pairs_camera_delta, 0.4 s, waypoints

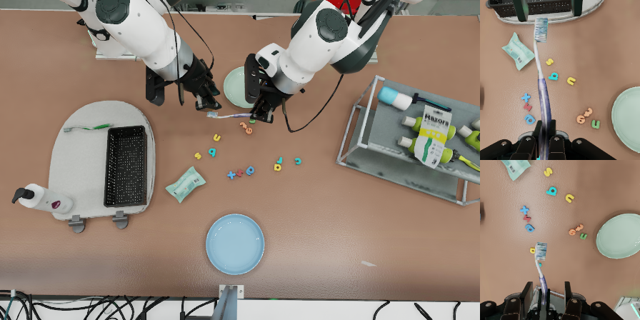R -64 -163 770, 39 26 88, -10 -94 32, 40. L 42 -133 837, -39 33 86, -1 -93 36, 12. Camera 1035, 1 -33 -95

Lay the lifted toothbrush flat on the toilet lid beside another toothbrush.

R: position x=+27 y=+23 z=+19 rotation rx=+0.7 ry=-1.3 rz=+1.4 grip=+1 | L: position x=-12 y=+6 z=+5 rotation rx=+1.9 ry=-0.7 rz=+2.0 grip=-12
